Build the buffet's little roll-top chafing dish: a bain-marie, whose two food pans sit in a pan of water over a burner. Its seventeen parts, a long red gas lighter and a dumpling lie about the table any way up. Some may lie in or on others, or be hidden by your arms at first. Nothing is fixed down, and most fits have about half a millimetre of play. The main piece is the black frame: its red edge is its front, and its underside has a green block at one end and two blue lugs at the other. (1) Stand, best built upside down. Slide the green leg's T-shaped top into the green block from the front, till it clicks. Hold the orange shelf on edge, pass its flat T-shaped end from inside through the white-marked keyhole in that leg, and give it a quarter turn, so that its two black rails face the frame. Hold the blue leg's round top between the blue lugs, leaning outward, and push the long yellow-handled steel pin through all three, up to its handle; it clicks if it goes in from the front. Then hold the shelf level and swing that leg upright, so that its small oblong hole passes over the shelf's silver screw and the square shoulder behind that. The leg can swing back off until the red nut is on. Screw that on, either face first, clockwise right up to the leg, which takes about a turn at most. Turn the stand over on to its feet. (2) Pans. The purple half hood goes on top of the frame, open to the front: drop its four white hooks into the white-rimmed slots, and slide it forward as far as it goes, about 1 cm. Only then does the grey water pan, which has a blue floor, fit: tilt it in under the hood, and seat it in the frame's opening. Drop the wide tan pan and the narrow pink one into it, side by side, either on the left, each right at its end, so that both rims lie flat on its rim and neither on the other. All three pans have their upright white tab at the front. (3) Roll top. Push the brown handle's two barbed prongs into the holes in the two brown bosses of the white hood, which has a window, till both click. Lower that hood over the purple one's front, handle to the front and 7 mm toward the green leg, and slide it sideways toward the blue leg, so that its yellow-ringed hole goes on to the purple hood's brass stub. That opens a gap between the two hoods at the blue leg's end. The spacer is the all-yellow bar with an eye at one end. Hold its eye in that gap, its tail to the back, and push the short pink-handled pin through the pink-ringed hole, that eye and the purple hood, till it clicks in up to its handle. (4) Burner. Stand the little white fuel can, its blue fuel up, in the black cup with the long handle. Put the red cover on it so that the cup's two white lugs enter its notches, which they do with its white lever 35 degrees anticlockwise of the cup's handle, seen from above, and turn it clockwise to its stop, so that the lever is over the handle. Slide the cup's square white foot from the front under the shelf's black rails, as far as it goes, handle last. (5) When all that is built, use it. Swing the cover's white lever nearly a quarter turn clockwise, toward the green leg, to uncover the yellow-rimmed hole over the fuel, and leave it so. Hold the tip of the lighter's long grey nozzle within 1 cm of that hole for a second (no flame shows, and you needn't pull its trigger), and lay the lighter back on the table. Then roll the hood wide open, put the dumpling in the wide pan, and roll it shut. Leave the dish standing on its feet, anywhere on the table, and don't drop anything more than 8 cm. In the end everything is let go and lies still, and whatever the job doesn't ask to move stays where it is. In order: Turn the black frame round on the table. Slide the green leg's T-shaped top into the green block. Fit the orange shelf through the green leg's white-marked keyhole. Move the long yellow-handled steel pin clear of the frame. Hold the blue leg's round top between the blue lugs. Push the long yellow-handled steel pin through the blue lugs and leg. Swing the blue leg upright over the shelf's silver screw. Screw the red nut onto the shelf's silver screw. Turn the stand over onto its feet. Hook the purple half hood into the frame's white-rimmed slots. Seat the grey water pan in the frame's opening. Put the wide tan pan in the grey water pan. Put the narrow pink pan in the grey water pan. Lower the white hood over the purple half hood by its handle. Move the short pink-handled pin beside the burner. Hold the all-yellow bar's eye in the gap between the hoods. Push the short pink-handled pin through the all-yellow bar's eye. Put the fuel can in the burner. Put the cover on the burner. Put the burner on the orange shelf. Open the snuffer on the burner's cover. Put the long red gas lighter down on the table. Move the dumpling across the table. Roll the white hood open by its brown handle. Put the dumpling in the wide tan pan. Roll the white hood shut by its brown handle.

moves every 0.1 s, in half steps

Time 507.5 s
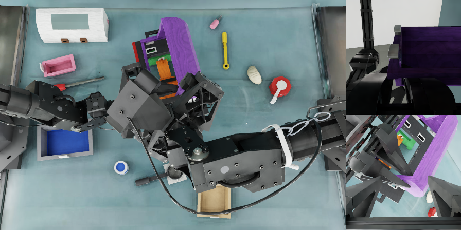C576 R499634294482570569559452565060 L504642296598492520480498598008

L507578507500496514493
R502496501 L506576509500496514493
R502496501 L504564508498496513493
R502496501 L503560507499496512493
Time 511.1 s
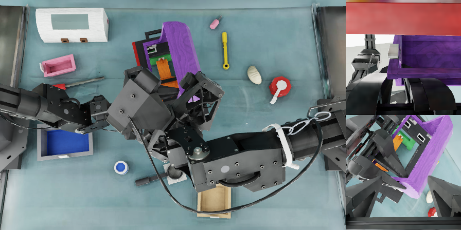C576 R499634294482570569559452564060 L505644295598489519481498598008

L500536503501498508492
L500538503500498510492
L502538504499498509492
L501538506499498509492
L500538503501498508492
L500538503501498508492
L500536503500498507493
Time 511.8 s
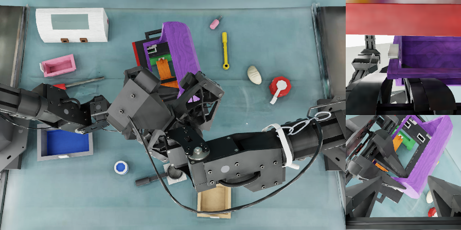C576 R499634294482570569560452564060 L505644295598489519481498598008

L500538503499498509492
L502538504499498509492
L500540503500498510492
L500540503500498510493
L502538504501498508492
L500538503500498507492
L500544500500500503492
L500542500500500500492
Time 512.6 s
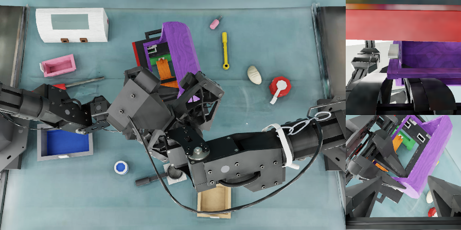C576 R499634294482570569560452564060 L505644295597487519481498598008

L500542500
L499540502500500507492
L499540502501498508492
L500540503500498510492
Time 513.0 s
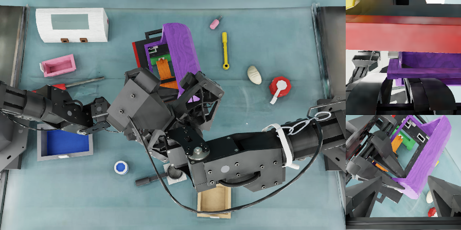C576 R499634294482570569559452565060 L505645295597486519481499598008

L500538503499498509492
L500538503500498510492
L500538503501498508492
L499538502501498508492
L499538502501498508492
L499538502499498509492
L500538503500498510492
L499538502500500510492
